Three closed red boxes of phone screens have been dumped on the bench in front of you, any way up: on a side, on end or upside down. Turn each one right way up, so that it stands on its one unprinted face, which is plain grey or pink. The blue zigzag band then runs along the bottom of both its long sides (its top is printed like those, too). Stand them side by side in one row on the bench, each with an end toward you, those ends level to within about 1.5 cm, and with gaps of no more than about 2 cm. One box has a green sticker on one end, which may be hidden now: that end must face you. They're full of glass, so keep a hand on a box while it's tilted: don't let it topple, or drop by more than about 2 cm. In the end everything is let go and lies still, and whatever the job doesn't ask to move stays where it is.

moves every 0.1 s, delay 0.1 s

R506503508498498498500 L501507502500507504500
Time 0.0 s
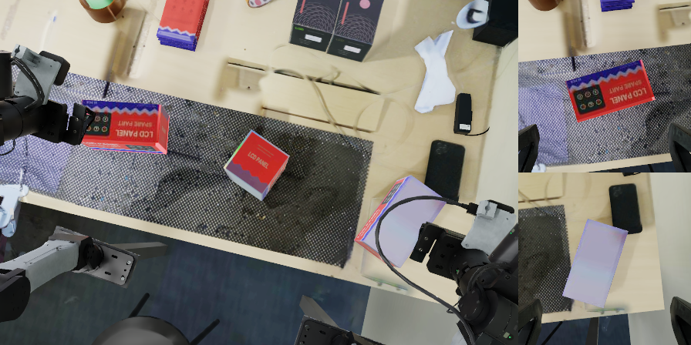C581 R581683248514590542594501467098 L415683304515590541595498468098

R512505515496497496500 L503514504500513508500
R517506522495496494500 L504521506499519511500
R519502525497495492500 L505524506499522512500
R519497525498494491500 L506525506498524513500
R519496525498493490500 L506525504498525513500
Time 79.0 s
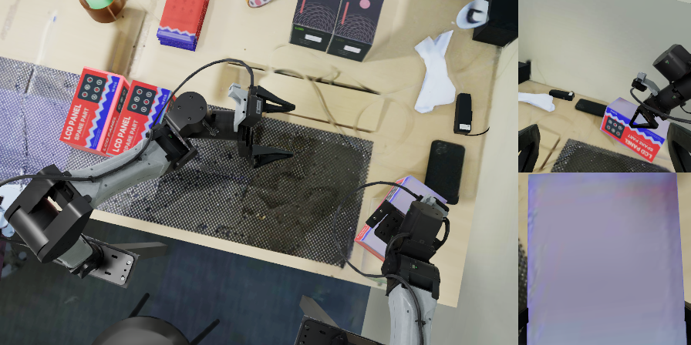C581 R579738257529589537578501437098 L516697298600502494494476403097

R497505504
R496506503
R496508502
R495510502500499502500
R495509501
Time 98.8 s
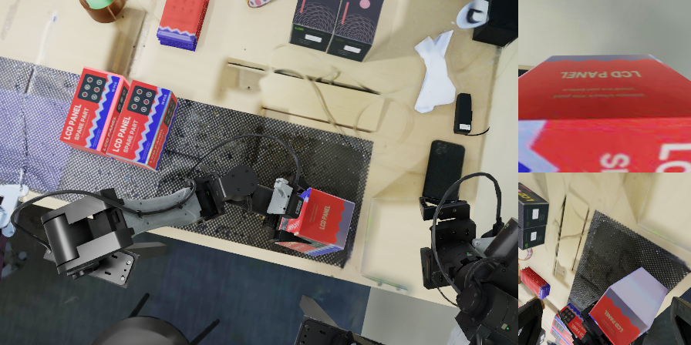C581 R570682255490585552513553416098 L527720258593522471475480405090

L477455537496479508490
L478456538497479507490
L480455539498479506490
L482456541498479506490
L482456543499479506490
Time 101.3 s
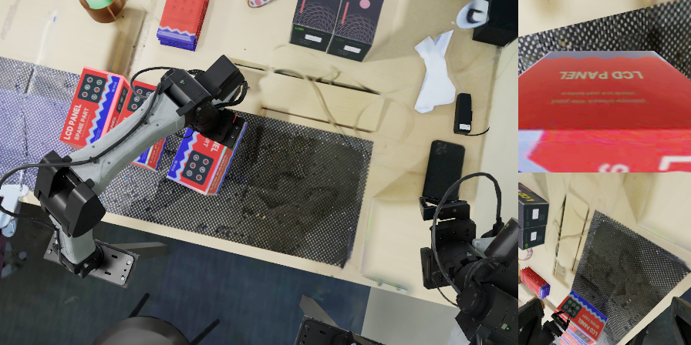C581 R570682255490585552513553416098 L475732307508600499592492461090

L479497525503488507490
L481496520505493503490
L482495516506496500490
L482496513505497499490
L482498509504498500490
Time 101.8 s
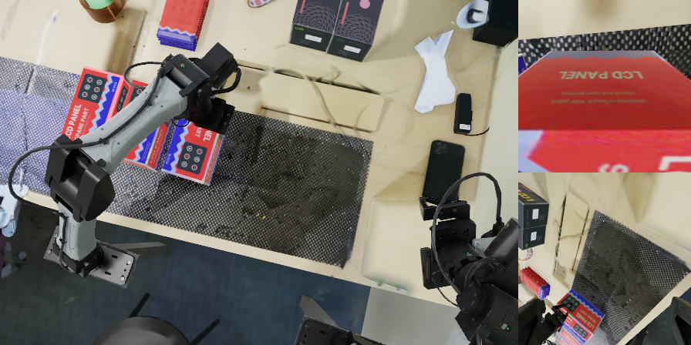C581 R570682255490585552513553416098 L468738313499600497596500472090

L486496506504499500490
L490494506505500499490
L491493505505500499490
L490495505504500500490
L490497505504500500490
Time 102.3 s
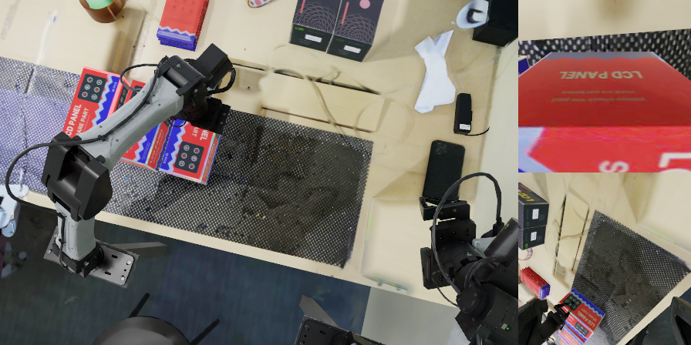C581 R570682255490585552513553416098 L466740313499600497596500473090

L490500504504500500490
L490501504503500500490
L489499503
L489497502
L489497502
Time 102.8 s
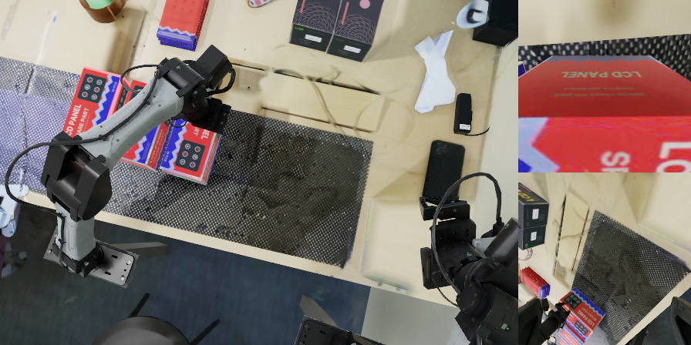C581 R570682255490585552513553416098 L467742314500600499596499473090

L489496502
L489496502
L489496502
L489496502
L489496502
L490497501
L491497501
L493497502
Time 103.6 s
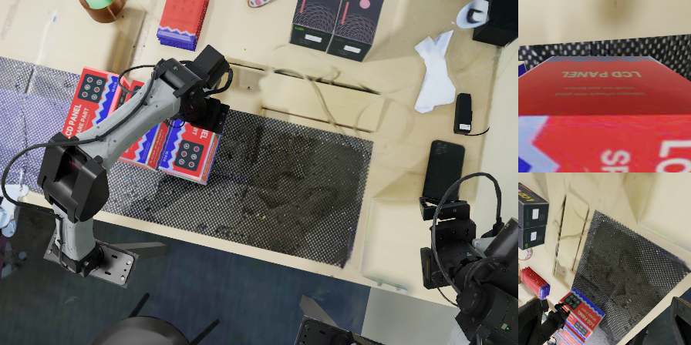C581 R570682255490585552513553416098 L466742314502600499596498473090

L494497503
L494497503
L494497503
L494497503
L494497503
L494497503
L494497503
L494497503
L495497503
L496497503
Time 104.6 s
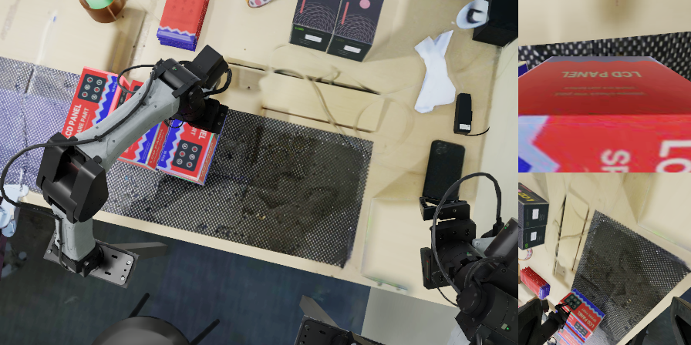C581 R570682255490585552513553416098 L465742314501600499596498472090

L498497503
L500497502
L502497501
L503497500
L503497500
L503497501
L503497500
L503497500
L503497500
L503497500
L503498501501499500514
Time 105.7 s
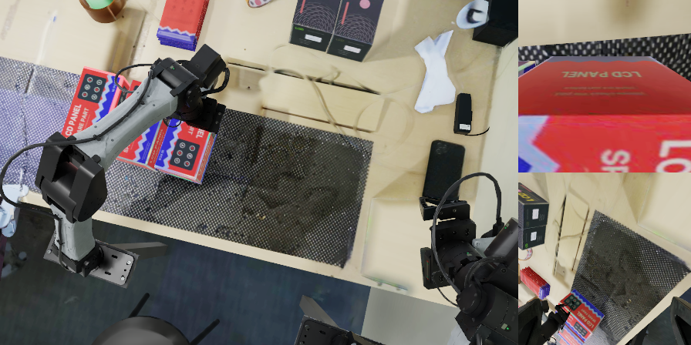C581 R570682255490585552513553416098 L464742315500600500596500472090

L503500501501499500509
L503495501501499500506
L504490500
L504473500
L505456501
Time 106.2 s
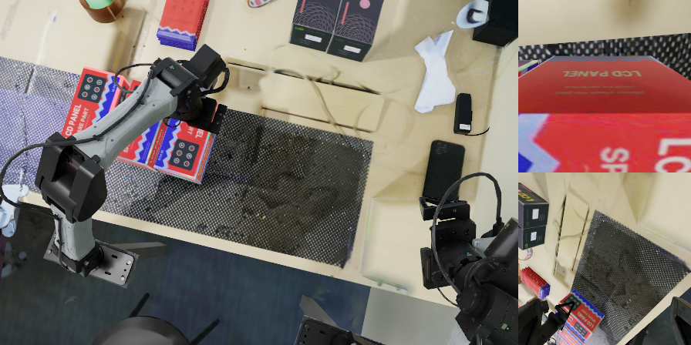C581 R570682255490585552513553416098 L462740314497600498596502472097

L509441505504499497500
L513433507506500495500
L521445504511500499500
L527462497514500504500
L529484486514499510500
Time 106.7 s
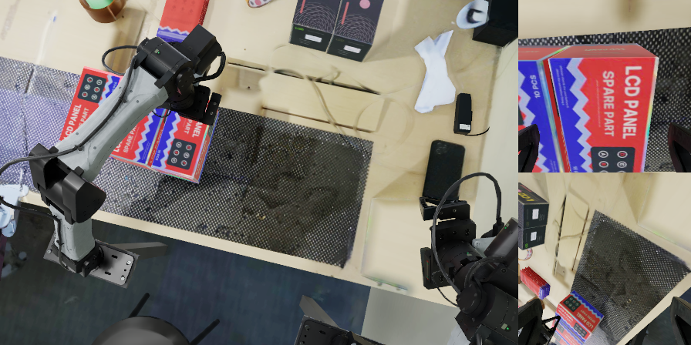C581 R570682255490585552513553416098 L462719314493600505596508473098

L530496482515498512500
L527503484517497511500
L524507485519496511500
L522514483520496510460
L523517482521497508460
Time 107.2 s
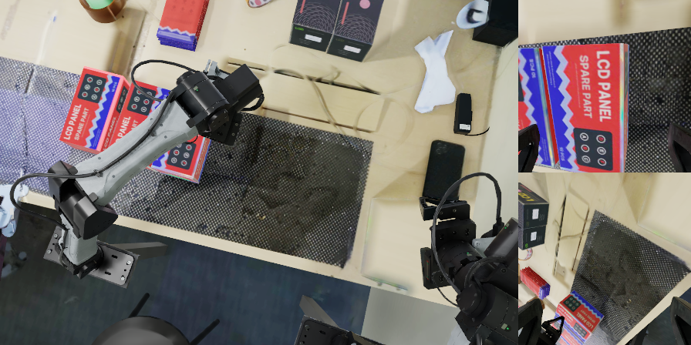C581 R570682255490585552513553416098 L471719306477594525592530474076

L522519480523498506460
L522519480524498504460
L517524482521499501462
L513528486518499499482
L505529492512498499494
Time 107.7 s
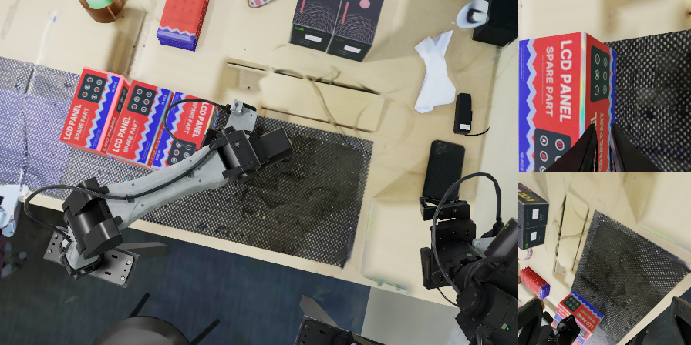C581 R570682255490585552513553416098 L478730299471582549589542482008

L501528496507498499500
L500529497503499499493
L500531496501499499495
L494529498
L487526500
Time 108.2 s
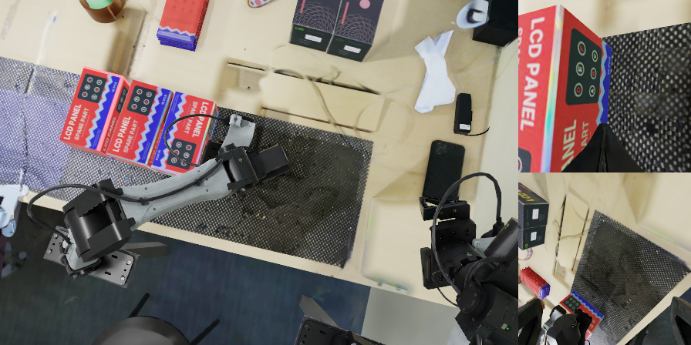C581 R570682255490585552513553416098 L477740299471579554589543486000

L481518502
L479507505
L480501506
L479501505
L474502507
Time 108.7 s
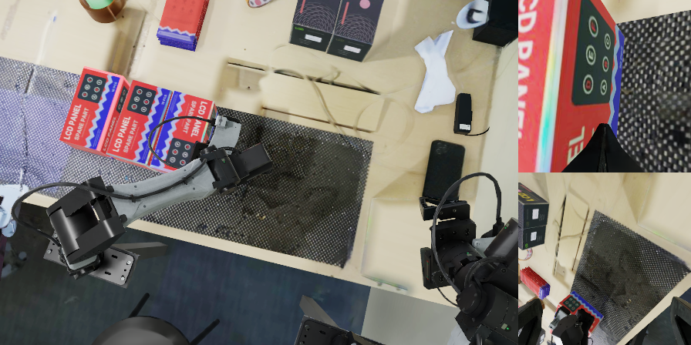C581 R570682255490585552513553416098 L469745300473580554591540486000

L472502508
L468502510500500504500
L465502511501500506500
L473503510501500506500
L479503506501499507500
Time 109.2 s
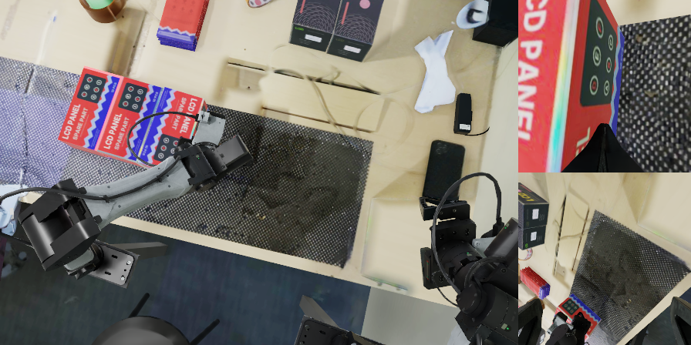C581 R570682255490585552513553416098 L463745302478582553592535484000

L490501503502499508500
L498498501502498508500
L509488499502498507500
L520478498504498506500
L524459500506498503500
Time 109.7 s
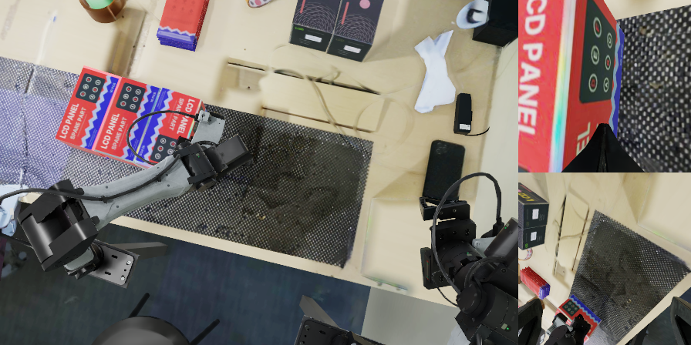C581 R570682255490585552513553416098 L462742301474582551590539482000

L526447501505498500500
L513449509502495494519
L498458516499491490519
L483470518497489489538
L479473518496488487527
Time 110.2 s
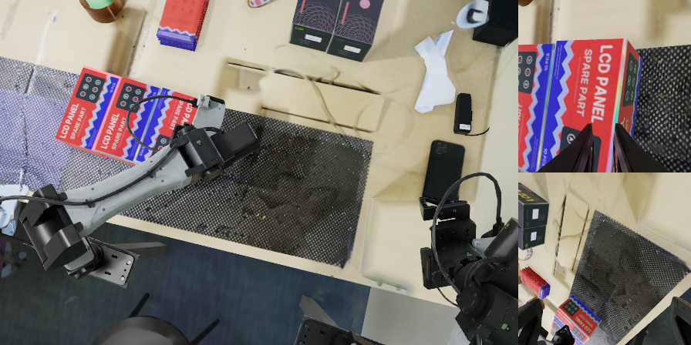C581 R570682255490585552513553416098 L461722304468580551590542490025

L480477514495490486512
L491485509495494489500
L490485507495495489527
L487484506496495488527
L480480508496493487513
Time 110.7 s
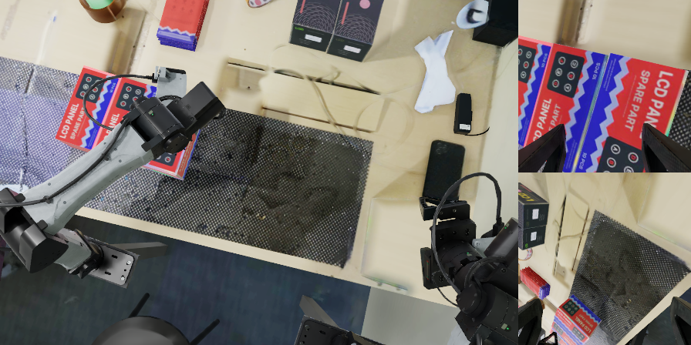C581 R570682255490585552513553416098 L447713311470585543595531504070

L487483506497495488500
L480479505497494486513
L470474504497492484513
L459465502499489481520
L459460500502489479515
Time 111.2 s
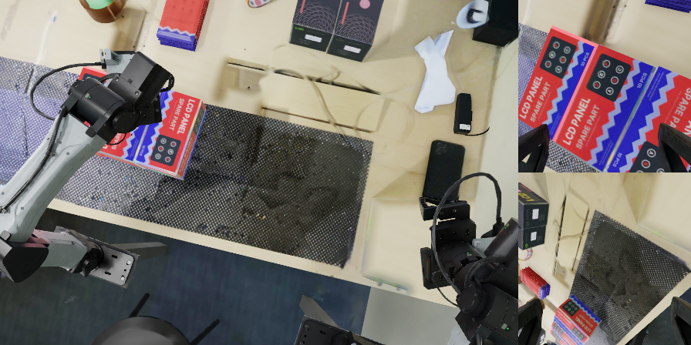C581 R570682255490585552513553416098 L429702313475589538596518521091

L461461494503490479507
L462463490504491480500
L483477493503497485500
L503488499502502489500
L515498504499505493500
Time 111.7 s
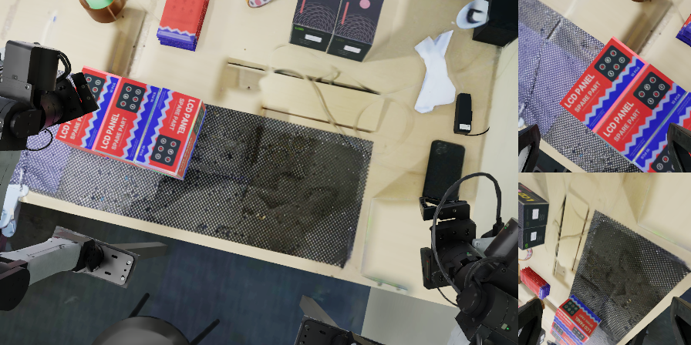C581 R570682255490585552513553416098 L410689308483590541593500537097

L515501506498505494500
L514501506499504495500
L513501507499503495500
L512501507499503495500
L512500507499503495500
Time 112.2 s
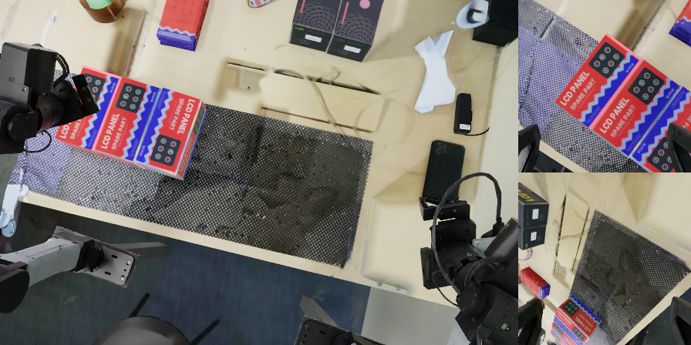C581 R570682255490585552513553416098 L411689308486590540594499535097

L512500507499502496500
L512500507499502496500
L512500507499502496500
L512500507499502496500
L512501507499502496500
L512501507499502496500
L511502506499502496500
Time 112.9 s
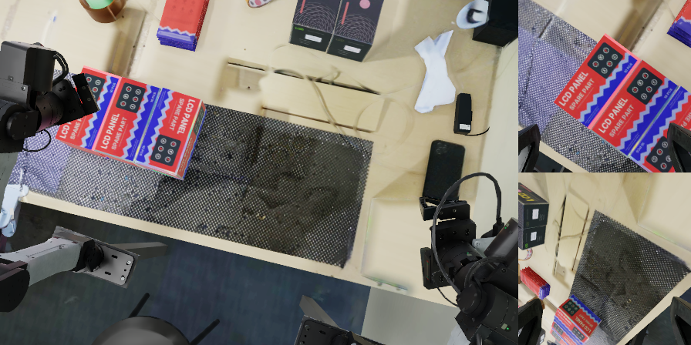C581 R570682255490585552513553416098 L412689309486591540594499535097

L510501505499502496500
L510501505499502497500
L510501505499502497500
L509502505499502497500
L509502505499501497500
L509502505499502497500
L509502505499502497500
L509502505499502497500
L509502505499502497500
L509502505499502497500
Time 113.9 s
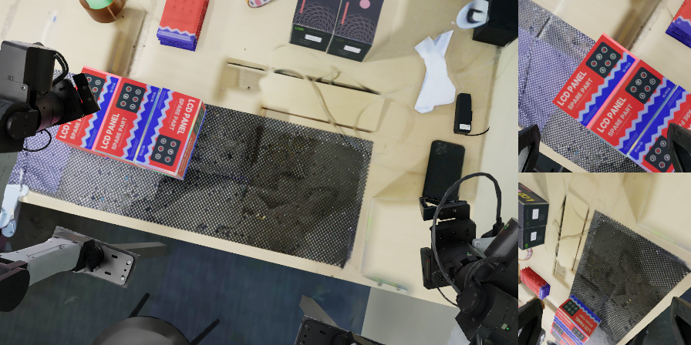C581 R570682255490585552513553416098 L412689309487591540594498534097

L508501505
L506500503
L503499502
L502499502
L502499501
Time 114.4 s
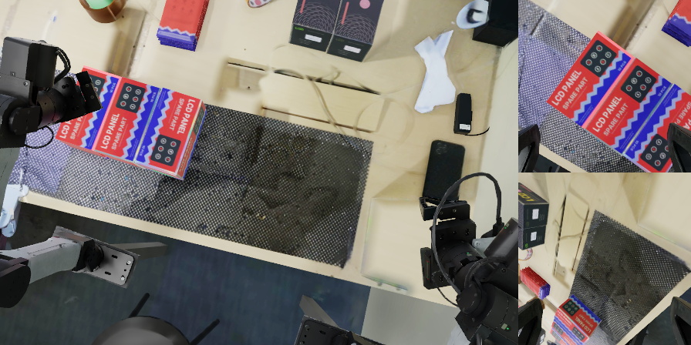C581 R570682255490585552513553416098 L413689310490591539594496533097

L502499501
L502499501
L502499501
L502499501
L502499502
L501500501
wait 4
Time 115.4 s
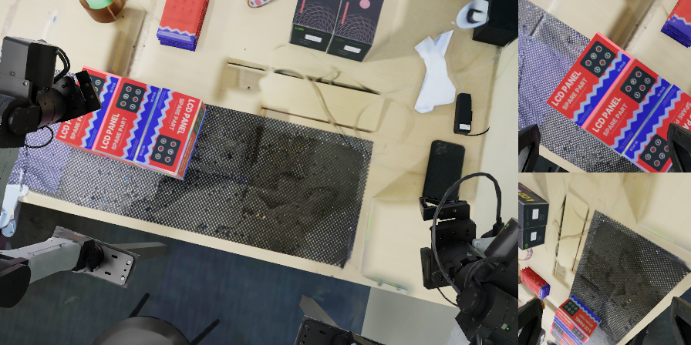C581 R570682255490585552513553416098 L414689310490591539594496533097

hold
hold
hold
hold
hold
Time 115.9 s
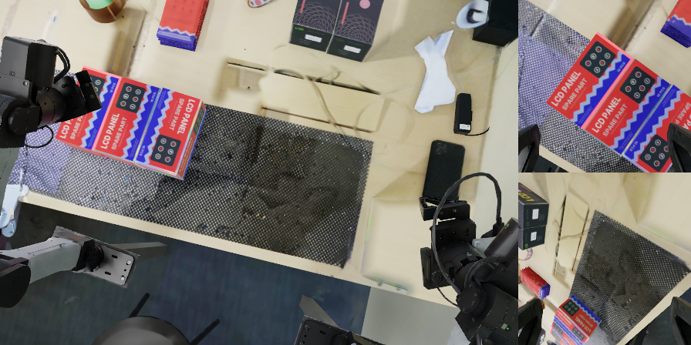C581 R570682255490585552513553416098 L414689310490591540594496533097

hold
hold
hold
hold
hold
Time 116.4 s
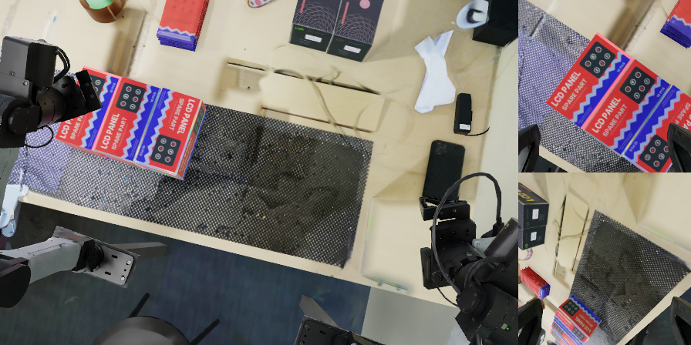C581 R570682255490585552513553416098 L414689310490591540594496533097

done
